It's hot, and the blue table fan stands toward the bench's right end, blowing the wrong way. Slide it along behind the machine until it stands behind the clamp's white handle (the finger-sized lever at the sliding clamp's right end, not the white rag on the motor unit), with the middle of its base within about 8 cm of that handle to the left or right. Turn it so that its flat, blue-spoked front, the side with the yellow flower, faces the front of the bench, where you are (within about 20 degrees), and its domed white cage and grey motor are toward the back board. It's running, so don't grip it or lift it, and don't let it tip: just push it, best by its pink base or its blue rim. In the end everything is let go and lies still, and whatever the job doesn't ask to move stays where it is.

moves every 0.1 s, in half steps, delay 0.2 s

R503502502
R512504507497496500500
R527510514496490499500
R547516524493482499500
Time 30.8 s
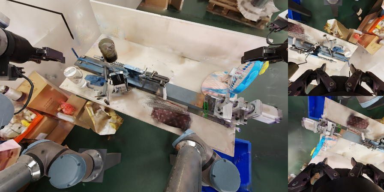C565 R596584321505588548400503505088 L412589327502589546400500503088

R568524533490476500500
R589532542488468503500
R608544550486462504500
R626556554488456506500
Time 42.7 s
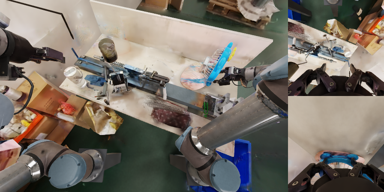C565 R620679367442572538444499417088 L412589327502589546400500503087

R449496516
R460496512
R467496510
R473498509
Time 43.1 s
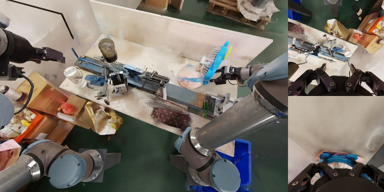C565 R614679369442572538444499417088 L412589327502589546400500503087

R493472492497500495500
R510446477495498491500
R517420460491498485460
R519402446489498481460
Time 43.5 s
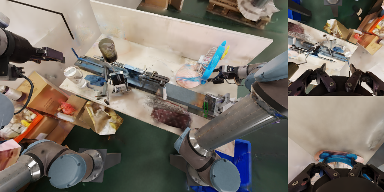C565 R612677369443573538444499417088 L412589327502589546400500503087

R508394438488498480460
R496390431486498479490
R480398423486498479460
R463406417486498479460
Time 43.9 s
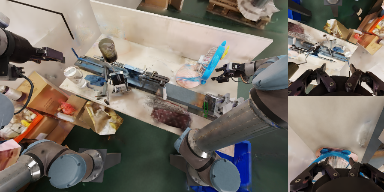C565 R614665363448579534445500416060 L412589327502589546400500503087

R462430429490498484460
R465452444493498489460
R473472460497498495460
R478484473498500499473
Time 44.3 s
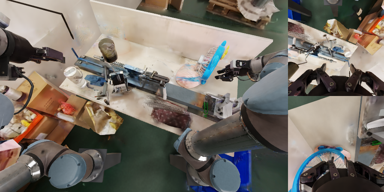C565 R611655354455584529446500416027 L412589327502589546400500503087

R481490479500500500488
R485494483500500500493
R487494484
R487496487
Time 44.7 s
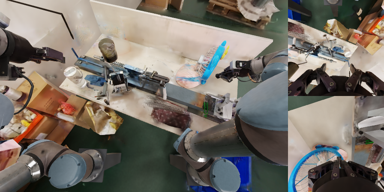C565 R608653351455585528446500416001 L412589327502589546400500503087

R489496488
R490496490
R492498491
R492498491
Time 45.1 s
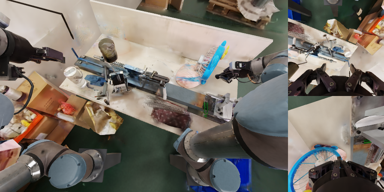C565 R607653349455585528446500416001 L412589327502589546400500503087

R492498491
R493498492
R493498492
R492498494
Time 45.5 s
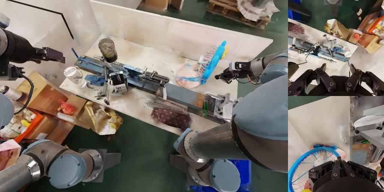C565 R606652348455585528446500416001 L412589327502589546400500503087

R492498494
R492498494
R493498492
R493498492
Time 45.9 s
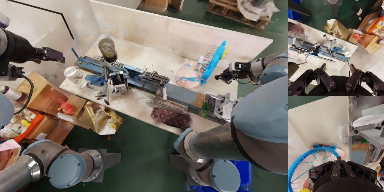C565 R606652348455585528446500416001 L412589327502589546400500503087

R493498492
R495498493
R495498496
R495500496
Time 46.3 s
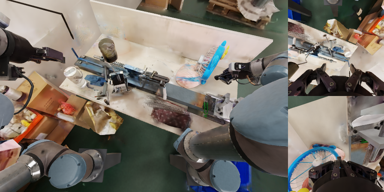C565 R605652347455585528446500416001 L412589327502589546400500503087

R497500498
hold
hold
hold
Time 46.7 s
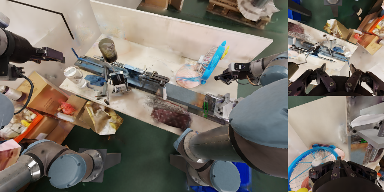C565 R605652346455585528446500416001 L412589327502589546400500503087

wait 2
R494506508
R488514516
R481522524500502500499
R478528528
R475530529500504500499
R474530530
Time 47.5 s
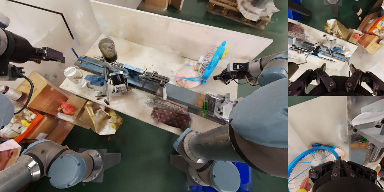C565 R603653348456585528446500416001 L412589327502589546400500503087

R476528527500504500499
R471520523500508500499
R467514522500512500499
R461508520500516500499
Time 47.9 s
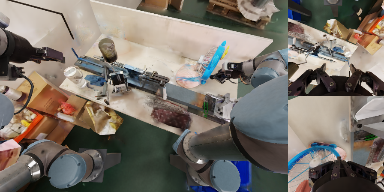C565 R600657351456585529444500417001 L412589327502589546400500503087

R457504519500518500499
R454502520500520500499
R454500520500520500499
R456500516500518500499
